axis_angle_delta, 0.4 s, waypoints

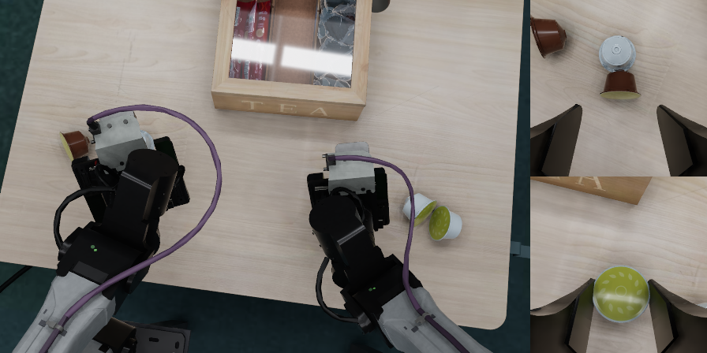R 284 -79 46, 84 8 -54, 20 -97 16, 53. L 246 226 81, 66 29 -69, 39 -92 -2, 78. Camera 98 21 950, 20 3 -98, 14 -99 0

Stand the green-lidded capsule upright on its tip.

right position: 2.4 1.8 2.0; rotation: 0.62 -0.79 0.02 21.8; gripper: 1.2
left gripper: 7.8
